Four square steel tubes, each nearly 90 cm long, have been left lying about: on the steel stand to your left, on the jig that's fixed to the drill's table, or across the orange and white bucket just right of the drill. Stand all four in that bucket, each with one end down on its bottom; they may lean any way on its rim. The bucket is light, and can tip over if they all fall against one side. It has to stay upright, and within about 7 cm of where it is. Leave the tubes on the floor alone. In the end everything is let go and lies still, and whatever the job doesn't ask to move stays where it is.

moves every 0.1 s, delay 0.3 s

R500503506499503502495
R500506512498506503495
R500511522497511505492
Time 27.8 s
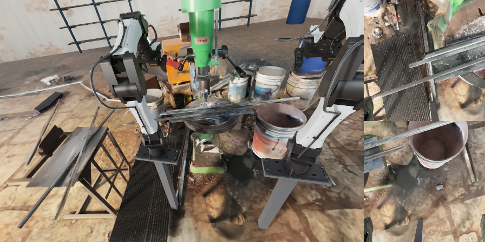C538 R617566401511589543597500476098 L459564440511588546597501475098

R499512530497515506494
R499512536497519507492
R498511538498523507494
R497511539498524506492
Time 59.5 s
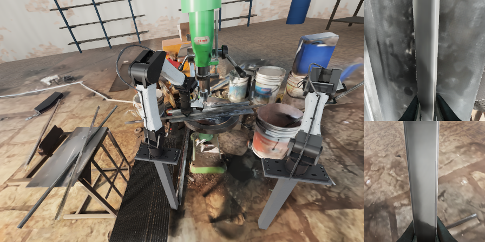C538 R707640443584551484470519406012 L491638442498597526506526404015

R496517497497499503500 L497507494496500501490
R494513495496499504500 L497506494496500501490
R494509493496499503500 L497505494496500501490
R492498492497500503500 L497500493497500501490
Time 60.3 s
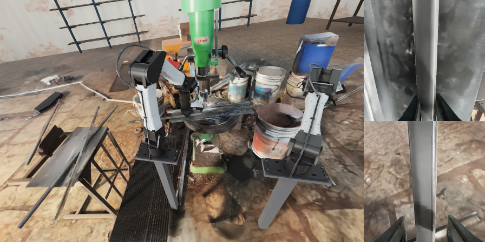C538 R706642443583553483470518406038 L491638442498597526506526404015

R496462503503499497500 L510465514508500495490
R496478502 L512473518509500494490
R495487501 L510477514507500495490
R495487501 L509478513507500495490
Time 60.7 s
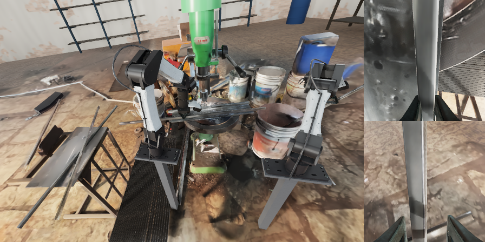C538 R705635441583553483469518407038 L486635435492598516504516401014

R495487501 L509478513507500495490
R496486501 L508480511506500496490
R498486502 L505487507503500497490
R500490500 L502496502
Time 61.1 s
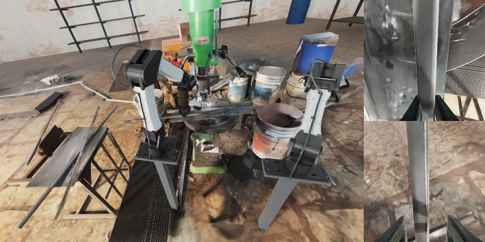C538 R704634441583553483469518407038 L487632436494598518505519402014

R501496499
hold
R501502498
R501502498
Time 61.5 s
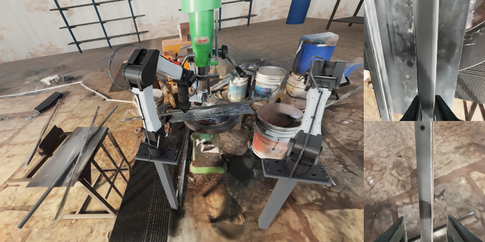C538 R704630442584553485470520407038 L489628439496597523505523403013

R500502499
R501501499
hold
hold
hold
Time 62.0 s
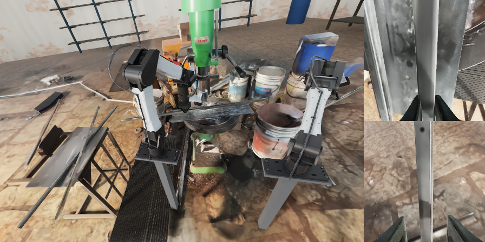C538 R704630442584552484470520407038 L489628439497597523505523403013

hold
R496497501500499500500 L499496497
R492493503500498500500 L497492494501501499490
R485485506500496500500 L493485491503503497490
R479475510501494499500 L490480489505505495490
R472465514502492499500 L482485483504508494490
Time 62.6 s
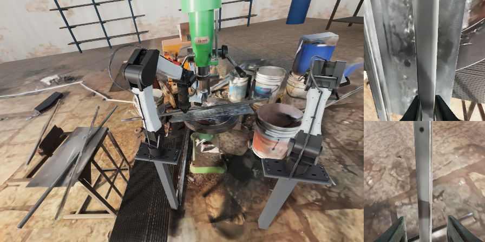C538 R703630441583553484470518406038 L488628438496598521505522402013

R469461515502491499500 L477494480502511493490
R476469512502493499500 L479499484501511494490
R475473510501492499500 L483501489502512493490
R472476507500492500500 L488508488502515492490
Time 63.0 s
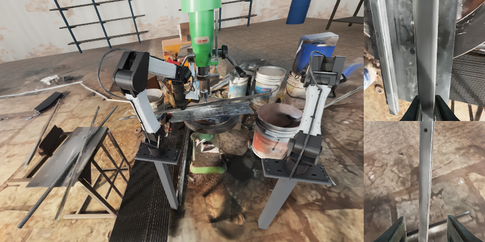C538 R696624443584553488476516404038 L485621436504596528503527404013

R469474508500491500500 L487512487502515492490
R467469510501490500500 L490512487503516491490
R466468509501490500500 L492512488504516489490
R466470508501490500500 L494513488504517489490
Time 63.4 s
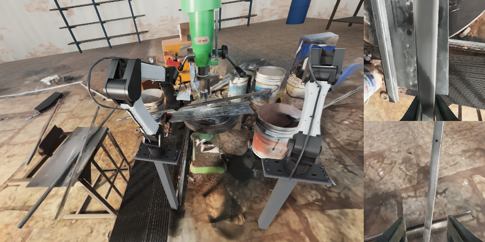C538 R688616445585552494483516403038 L477620434513594531498532405013

R465472506501489500500 L498514487504517488490
R464474505500489500500 L501513487505517487490
R464474506500488500500 L503513486505516486490
R464474506501488500500 L507510485506515485490
